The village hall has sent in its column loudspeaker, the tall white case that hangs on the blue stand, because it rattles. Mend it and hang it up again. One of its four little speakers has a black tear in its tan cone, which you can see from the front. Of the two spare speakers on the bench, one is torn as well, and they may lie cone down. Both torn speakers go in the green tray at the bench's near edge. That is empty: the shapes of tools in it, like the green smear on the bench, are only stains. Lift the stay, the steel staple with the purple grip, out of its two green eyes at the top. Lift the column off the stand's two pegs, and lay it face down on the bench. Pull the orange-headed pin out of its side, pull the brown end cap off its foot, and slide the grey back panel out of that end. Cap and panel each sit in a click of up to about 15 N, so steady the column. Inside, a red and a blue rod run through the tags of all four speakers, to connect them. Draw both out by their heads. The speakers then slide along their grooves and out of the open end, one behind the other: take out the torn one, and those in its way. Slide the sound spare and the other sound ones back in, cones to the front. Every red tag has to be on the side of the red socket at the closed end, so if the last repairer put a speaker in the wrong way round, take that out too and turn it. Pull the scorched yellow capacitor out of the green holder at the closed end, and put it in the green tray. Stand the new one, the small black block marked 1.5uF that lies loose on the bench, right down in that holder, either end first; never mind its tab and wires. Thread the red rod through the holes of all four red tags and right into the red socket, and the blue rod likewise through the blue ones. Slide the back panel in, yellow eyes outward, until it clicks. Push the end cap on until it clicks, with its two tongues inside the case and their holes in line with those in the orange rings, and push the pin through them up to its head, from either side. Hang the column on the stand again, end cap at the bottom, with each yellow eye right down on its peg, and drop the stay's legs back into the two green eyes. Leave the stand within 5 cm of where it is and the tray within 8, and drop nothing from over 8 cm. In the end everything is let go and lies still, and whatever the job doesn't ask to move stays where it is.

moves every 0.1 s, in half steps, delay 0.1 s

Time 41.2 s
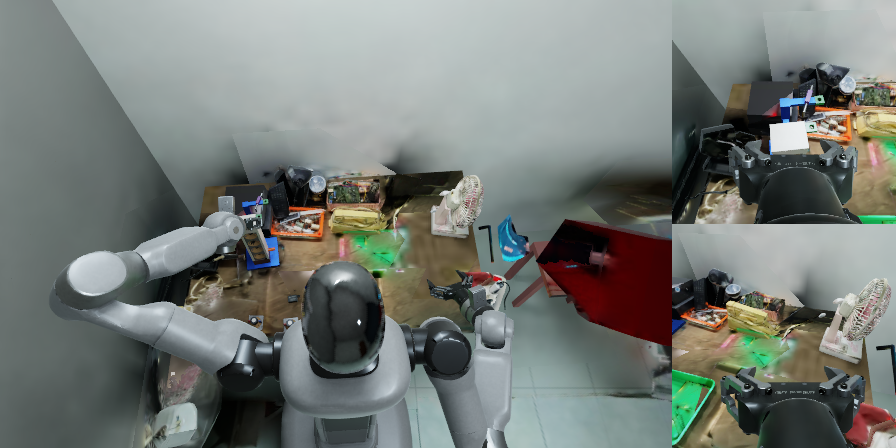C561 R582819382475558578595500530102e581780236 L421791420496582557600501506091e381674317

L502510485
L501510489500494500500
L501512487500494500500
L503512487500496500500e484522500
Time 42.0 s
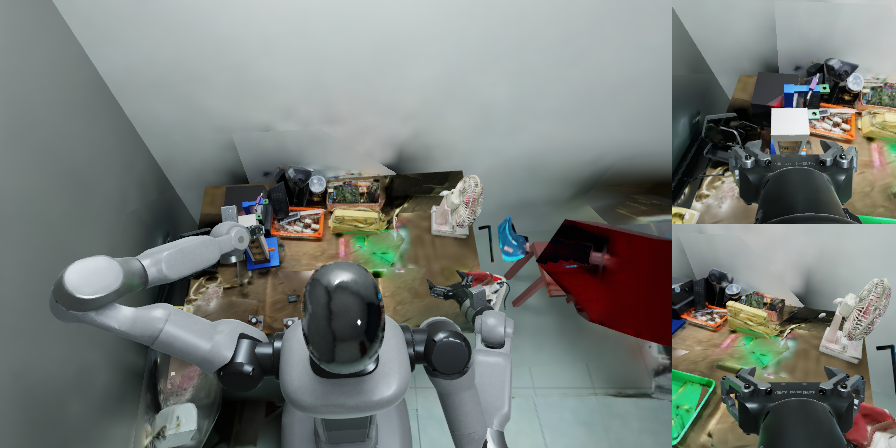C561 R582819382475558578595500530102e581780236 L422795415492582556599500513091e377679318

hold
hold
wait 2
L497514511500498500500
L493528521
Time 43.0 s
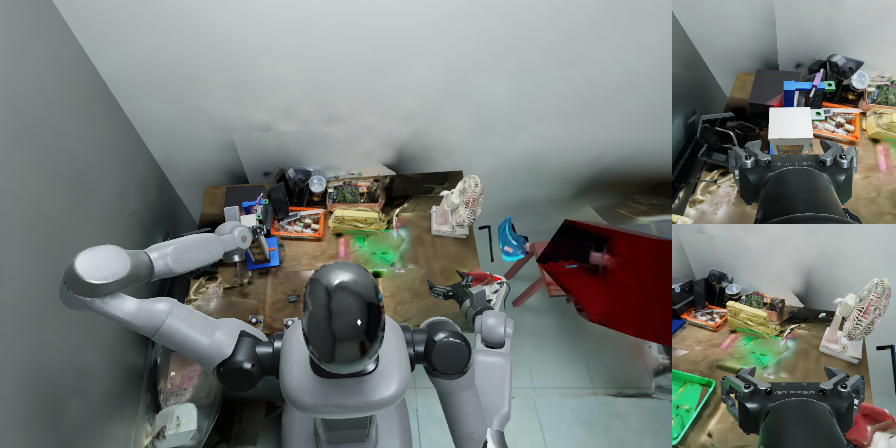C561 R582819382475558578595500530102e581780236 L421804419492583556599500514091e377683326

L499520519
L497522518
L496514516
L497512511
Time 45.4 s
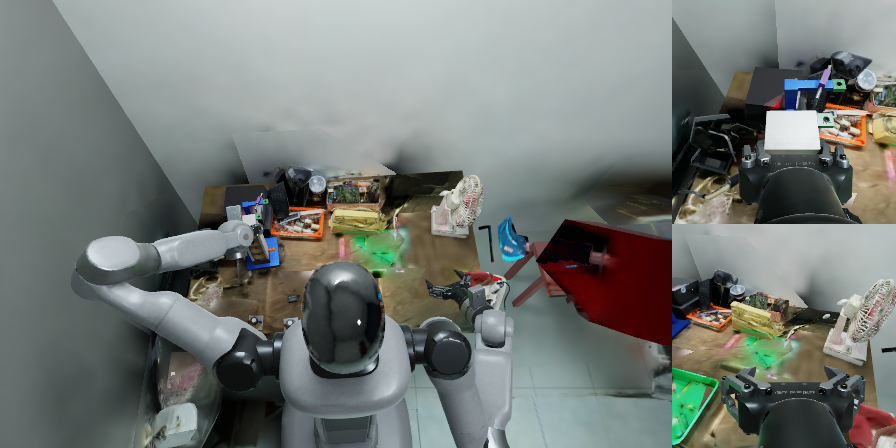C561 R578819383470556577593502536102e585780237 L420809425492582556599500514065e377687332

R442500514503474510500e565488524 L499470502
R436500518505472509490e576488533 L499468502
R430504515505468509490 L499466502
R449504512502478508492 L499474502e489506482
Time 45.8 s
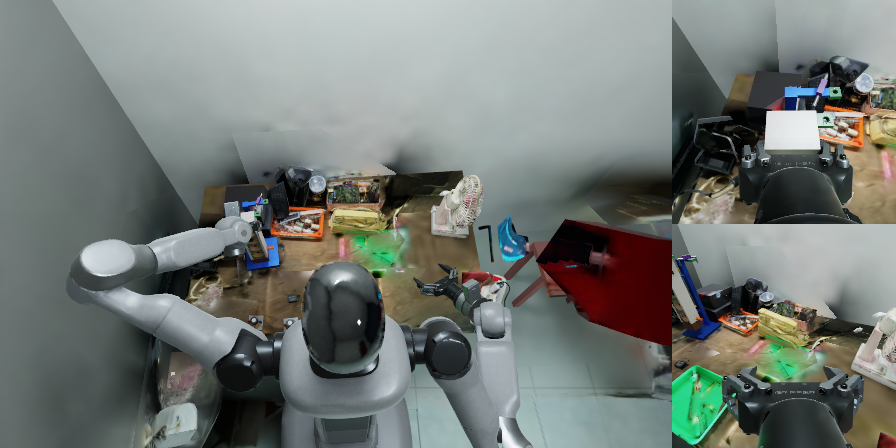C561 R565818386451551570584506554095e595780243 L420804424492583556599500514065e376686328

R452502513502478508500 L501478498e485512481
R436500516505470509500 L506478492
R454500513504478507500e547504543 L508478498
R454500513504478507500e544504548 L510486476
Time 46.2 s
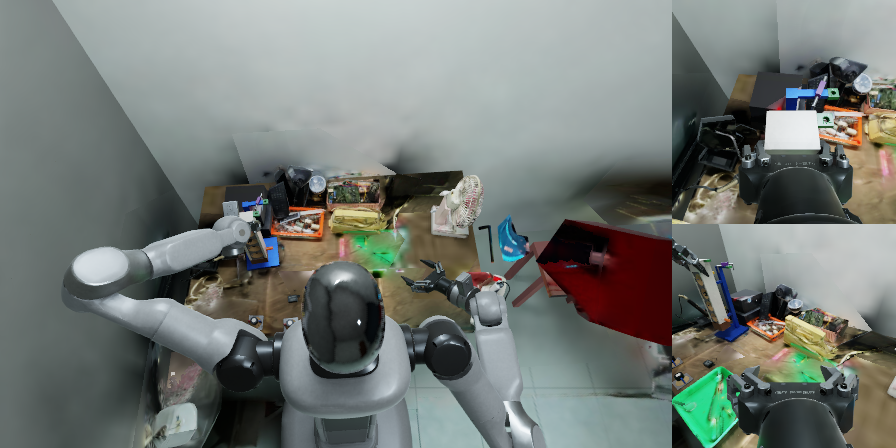C561 R555818389437546563574509567093e604782252 L420801423492583556599500514065e374687324

R438502515504472507500 L511492449502504499490
R452502513502478506500 L515496456502506499490e476520459
R452500513502478508500 L524494466503518497490e470530452
R438500515505472509500 L533490470507530496490
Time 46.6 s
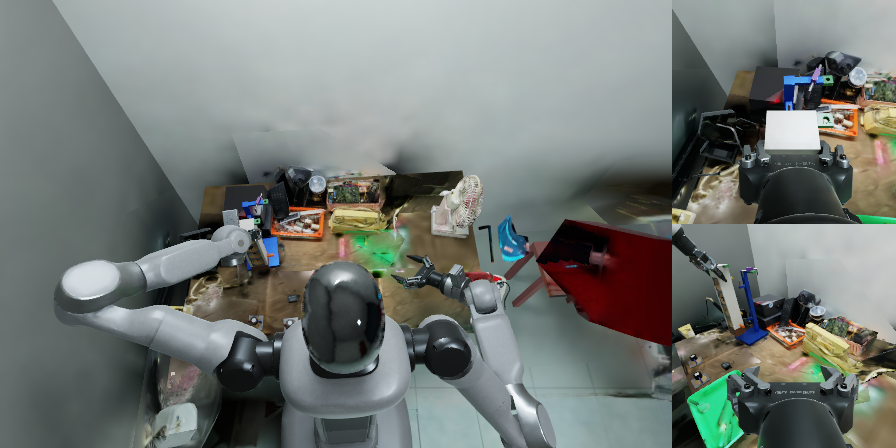C561 R544818391425541552561511579093e611784263 L422801414495582557600500508065e370690317

R452500515504478507500 L529492477505522495490
R452500515504478507500 L528494480505522495490
R438500515505472509500 L529488486507530496490
R452500513502478508500 L523492487505520496490
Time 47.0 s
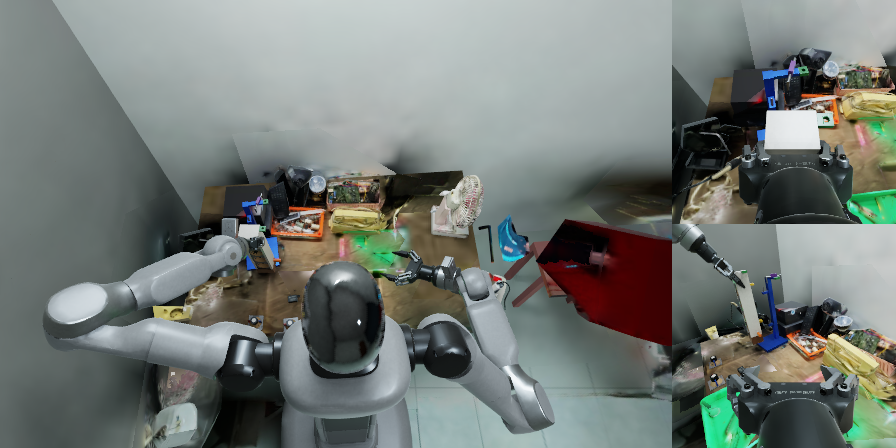C561 R532818393414535538544511589093e614789276 L429800409510580559599497488065e366695307

R452500515502478508500 L522492490505520496490
R440500517505472509500 L528490490507530496490
R452500515504480507500 L523490494505522496490
R453500517504480507500 L519492495505520496490
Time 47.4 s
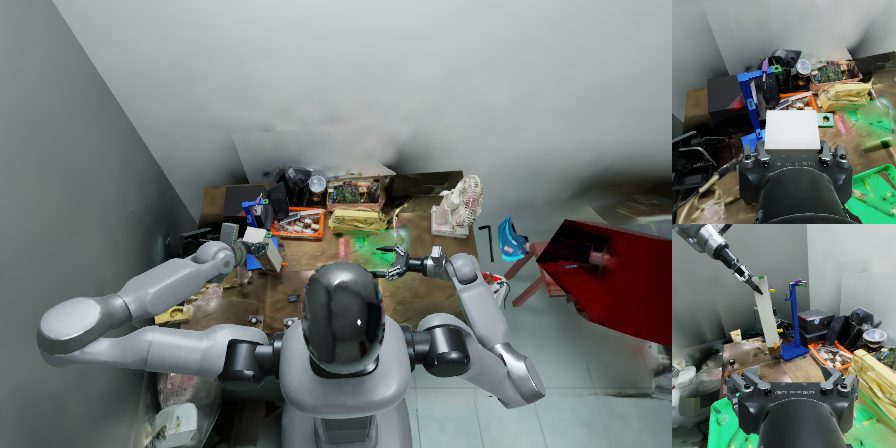C561 R522817396408529525529511595093e614794291 L434800406521579558596495472065e365697301

R438500515505472509500 L528488496509530495490
R451500518504478507500 L520492497507522496490
R451500518504478507500 L516490500507520496490
R440500517505472509500 L525486499507528496490
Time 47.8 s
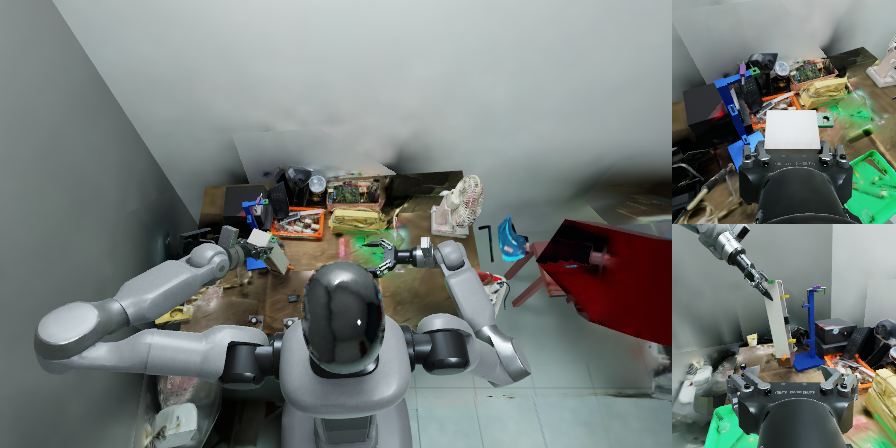C561 R512818397403524509512510599093e610798305 L439799403534576556589494455065e365696299

R450498516502480508500 L519488501505520496490
R451500518502480506500e483498580 L518490503508520498490
R440502517505472509500e475494598 L527490499510530497490
R450500516504478507500 L523490500507522496490
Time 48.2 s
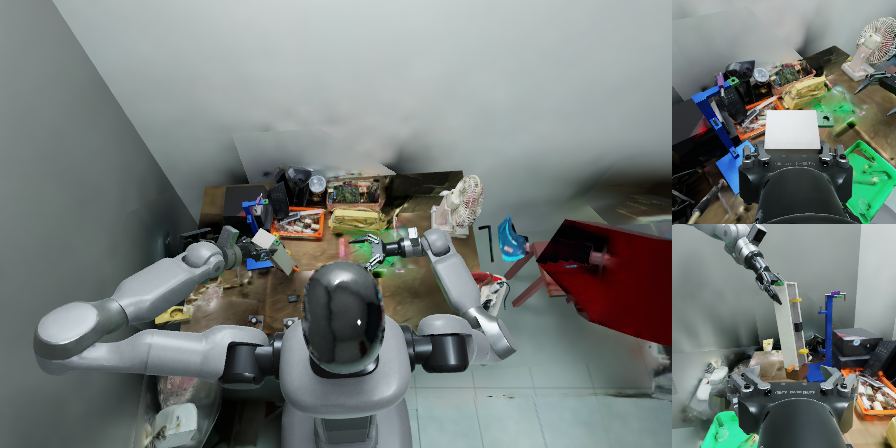C561 R500817400402518492493506600093e603801321 L444798401546573551578494438065e365696299

R448504516502478506500 L521490502507520496490
R442502516504472507500 L531486500509528495490
R448498516504480507500e471482583 L525488499507522496490
R459500516502484506500e483472573 L523488502508522498490
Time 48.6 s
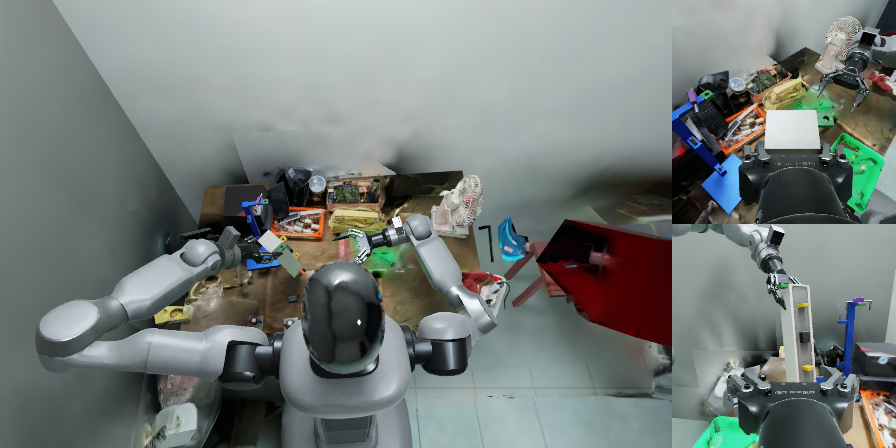C561 R489816403403512477477503597093e595800337 L449798400555571545567495426065e364698300

R465508510503482503500 L529488498508526498490
R466502512501484504500 L527486499507522496490
R470500510501488504500e477478552 L523488500507518496490
R476502511501490504500e487472549 L523488500507518496490
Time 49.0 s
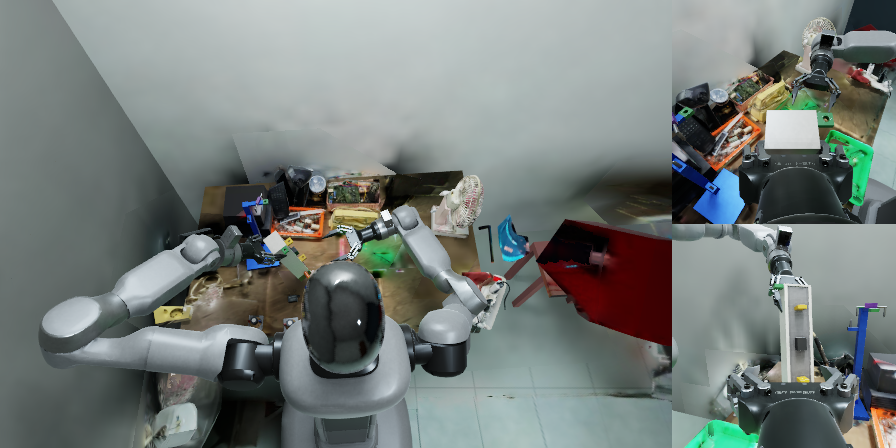C561 R483816404406509467467501594093e589797348 L453797398562569538555497416065e363700303

R479506506502490501500 L522488498505516496490
R483504505500492500500 L517488502506514498490
R485500504501494502500 L515490502506512498490
R491500505e507474527 L513490501505510496490e497512505
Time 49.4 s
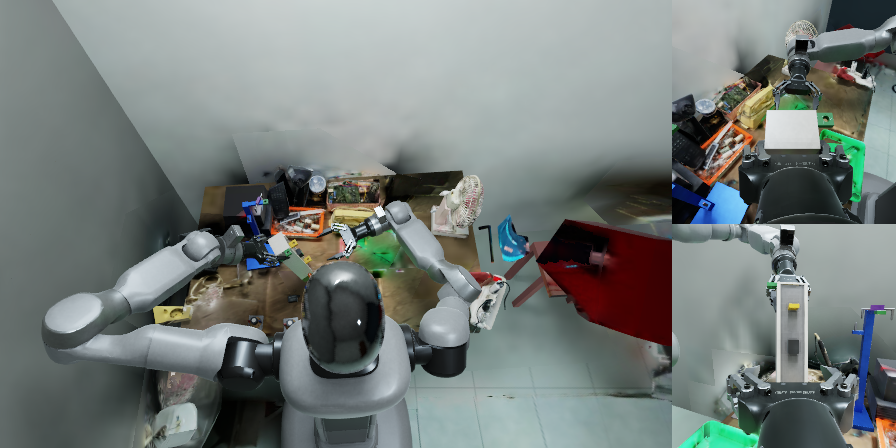C561 R480817405408509461461499592093e587793355 L457797397566567533546499411065e363702305

Re518470522 L513490501503510497490e497510505
R504508499 L515490500503510497490
R504504499 L515488502506510498490
L509490502504506499490
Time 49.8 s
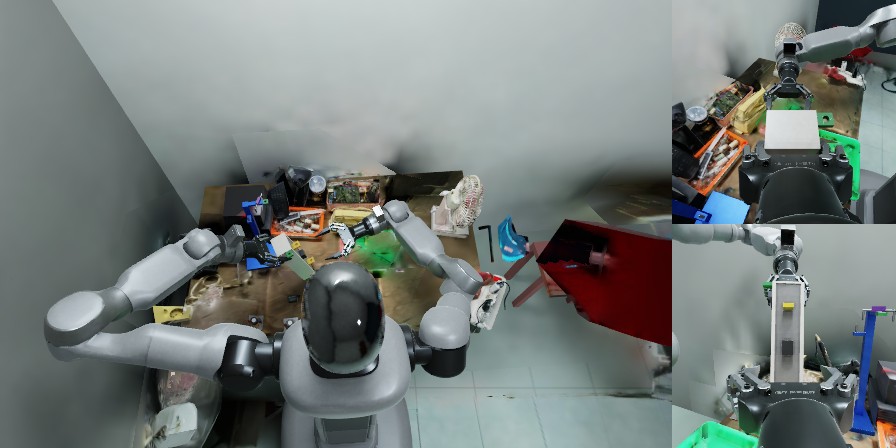C561 R479817405408508461461499592093e588789358 L459797396569567529540499408065e363703306

Re508488508 L505492505
Re508488508 L504492505
L504492505
L504490505
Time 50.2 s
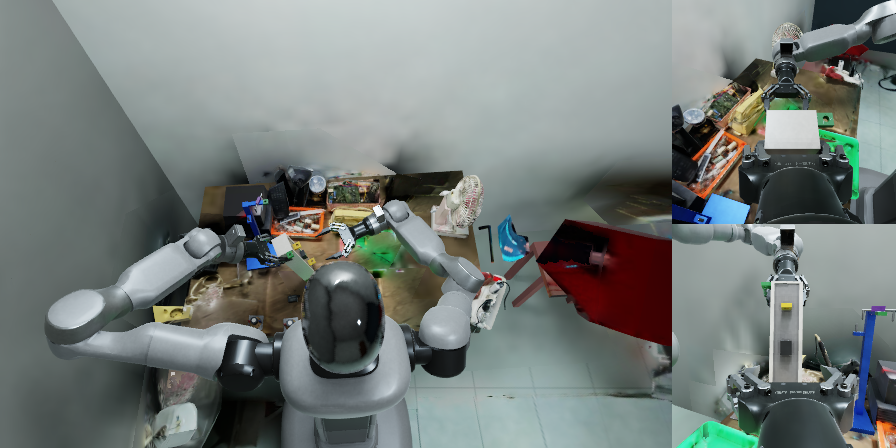C561 R480817405408509461461499592093e589789358 L459797395569567529539500408065e363703307

L504490505
L503492503
L502496501
hold
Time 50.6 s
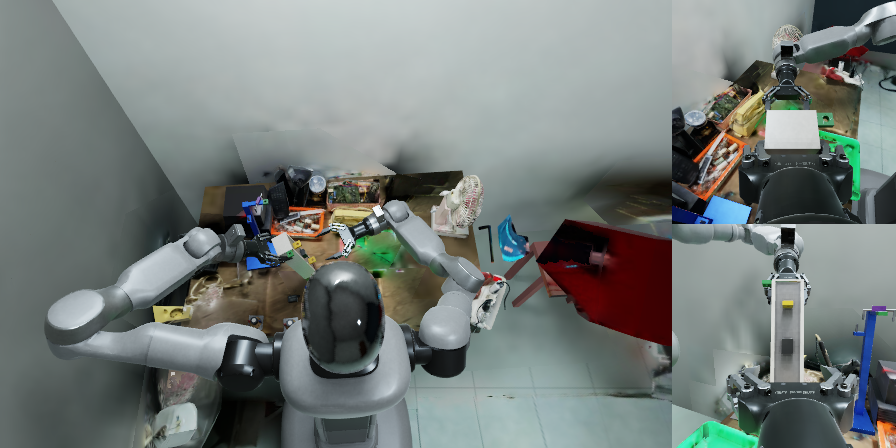C561 R479817405408508461461499592093e589788358 L459796396569566529539500408065e363703307

hold
hold
R483502490
R465502479496500501500
R452506470
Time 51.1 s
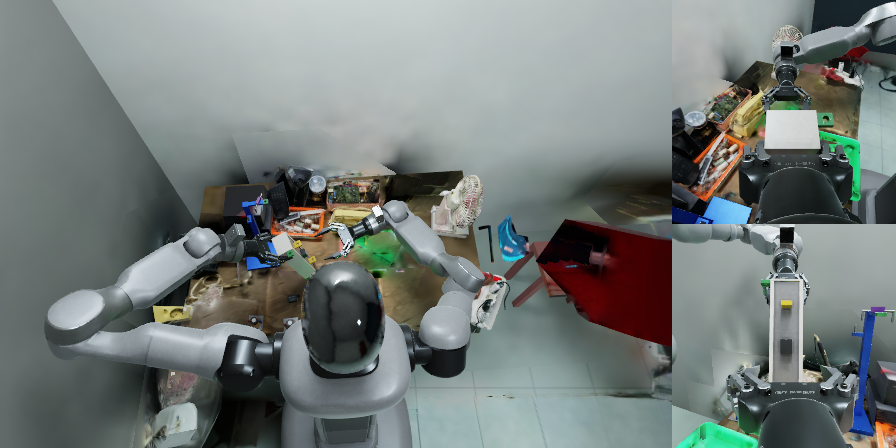C561 R477817404408508462462500592093e589788359 L459795396569566529539500408065e363703307

R448508469e493500504
R466504480e500492508
R472504483
R470502488
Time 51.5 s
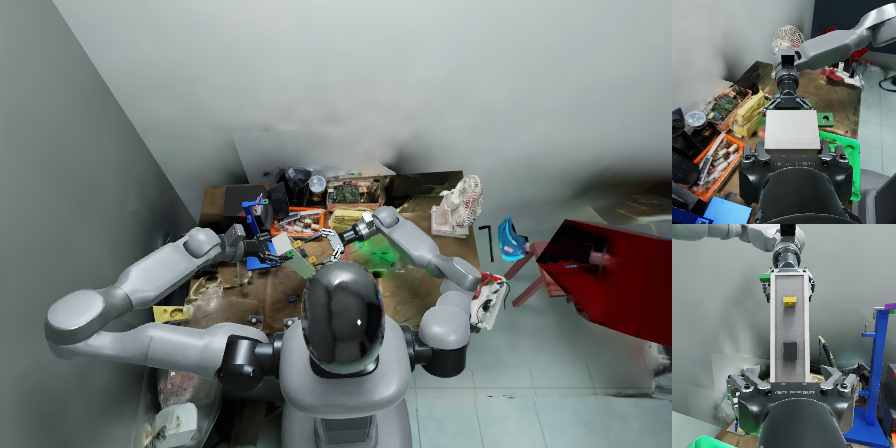C561 R469818401408507462461501592093e588789359 L459795396569566529539500408065e363703307

R466502482
R477502484
R482504488e502492508
R483504490e503488510
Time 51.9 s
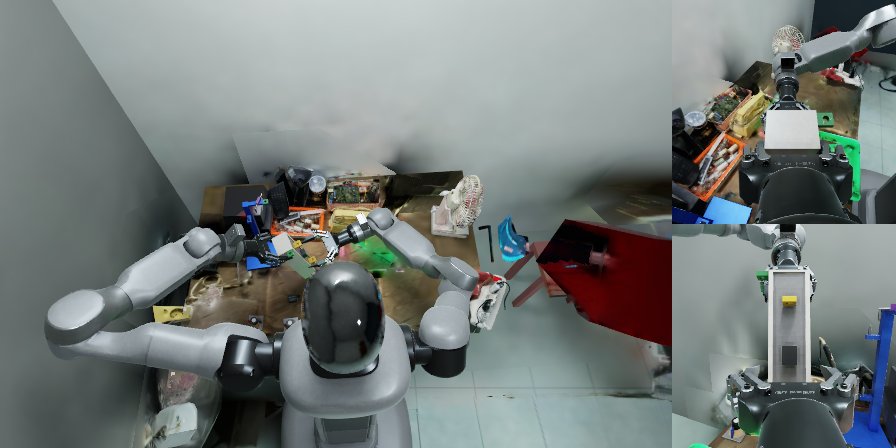C561 R464818398408507461461501592093e586789359 L459795396569566529539500408065e363703307

R487504491
R490502492
R488502493
R486502494
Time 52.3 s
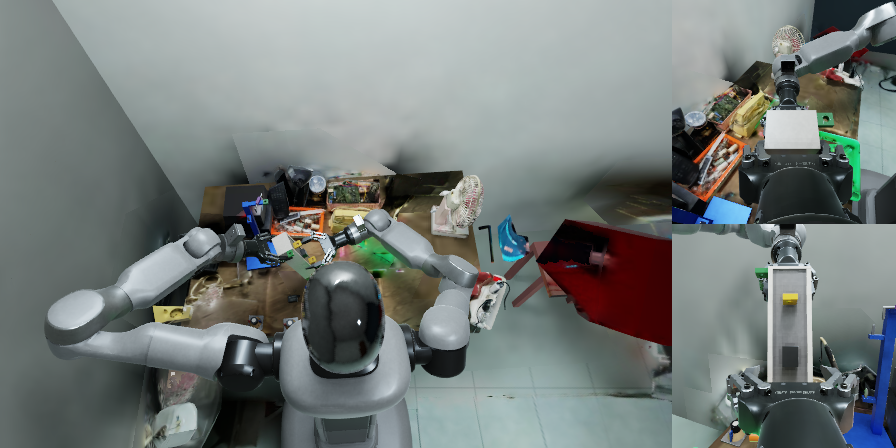C561 R462818397408507461461500592093e586788361 L459795396569566529539500408065e363703307

R485502492
R490502492e502492508
R494502493e504492507
hold
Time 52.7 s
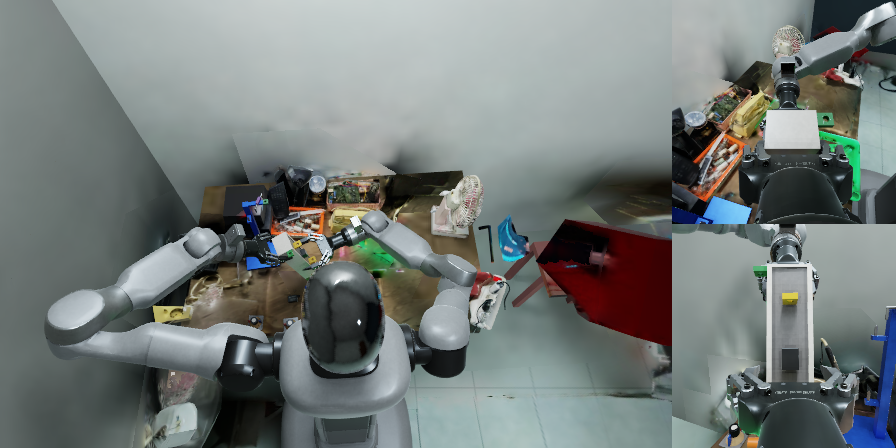C561 R460818396408507461461501592093e586788361 L459795396569566529539500408065e363703307

R501502502500500500460
R500502500500500500460
R500500500500500500460
R500500500500500500460
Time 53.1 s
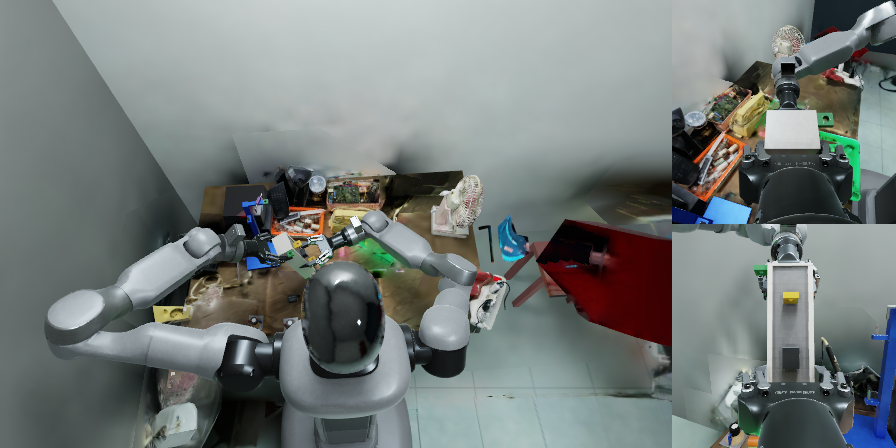C561 R460818396408507461461501592065e586787361 L459795396569566529539500408065e363703307

R500500500500500500460
R500500500500500500460
hold
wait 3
L500500500500500500528
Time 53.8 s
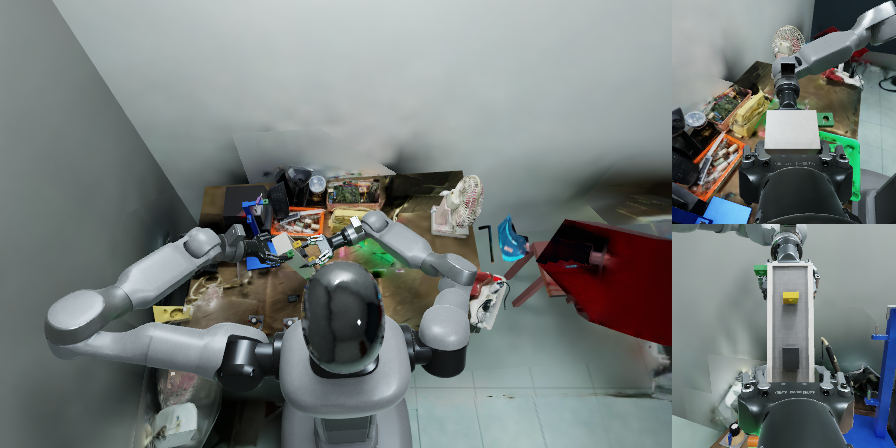C561 R460818396408507461461501592065e586787361 L459795396569566529539500408065e363703307

L500500500500500500528
L498502501500500500525
R498494501 L496506499499498502509
R498494501 L498506499
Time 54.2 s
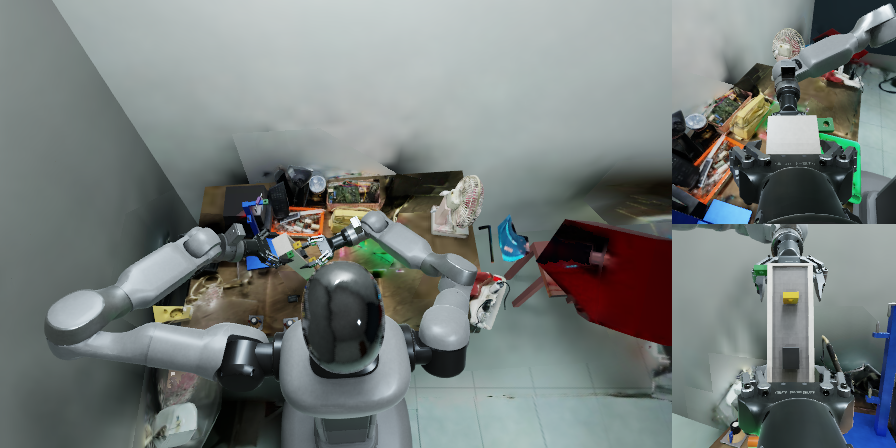C561 R460819396408508461461501592065e586787361 L460795397570565530539501408091e363703307

R498494501 L497504497
R499496502 L498504499
R501496502
L484486494
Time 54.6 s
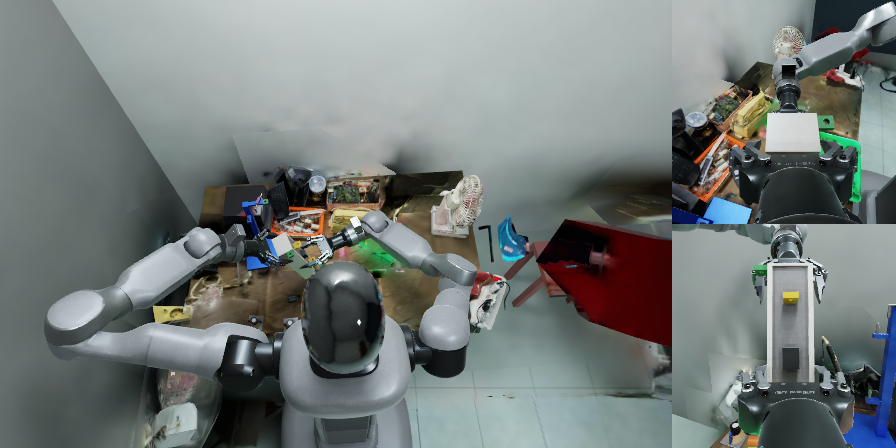C561 R460819396408508461461501592065e586787361 L459795396569566529539500408092e363702305

L470470488
L458460483
L451456480
L458460485
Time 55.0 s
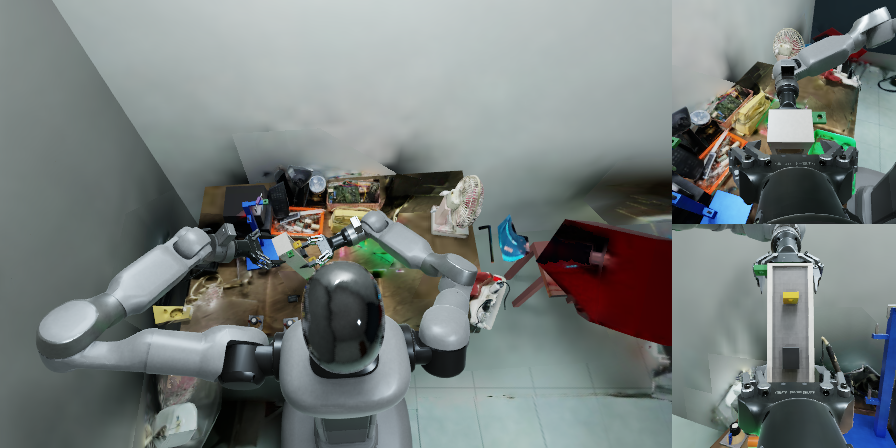C561 R460819396408507461461501592065e587787361 L452788392569566529539500408092e364697298

R512512505502504491490 L462468490
R524522510503508481490e538474502 L464470489
R537536515503510472490e551466503 L476480496
R542538515504510470490 L490494501
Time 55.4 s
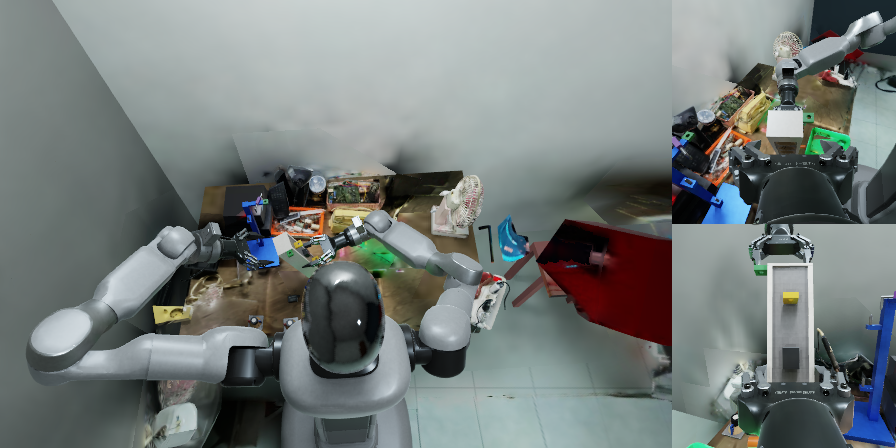C561 R464823399408518466467504594065e592784361 L446782390569566530539501408092e367691292

R546542516505510465490
R548542518504510463490
R548538518504512463490
R548540518506512463490
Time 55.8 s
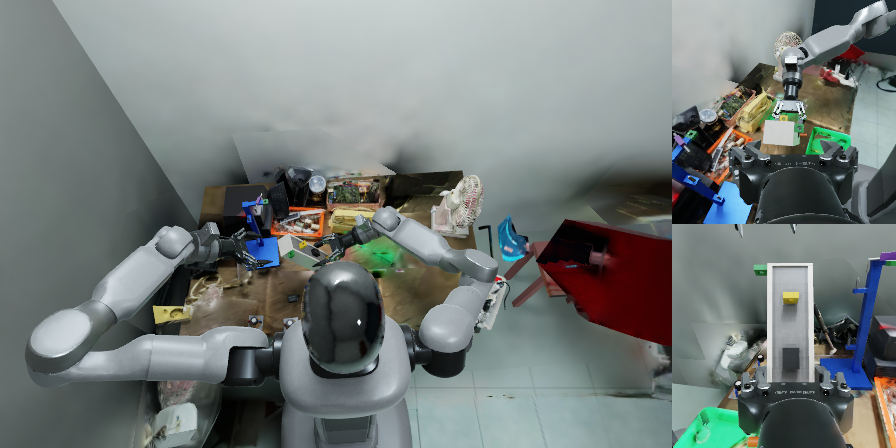C561 R473831402412539474476509597065e600778361 L445782390569566530539501408092e368690292

R548542518506510463490
R548540518505510465490e518484497
R549542520505512465490e513488496
R548540522505514465490
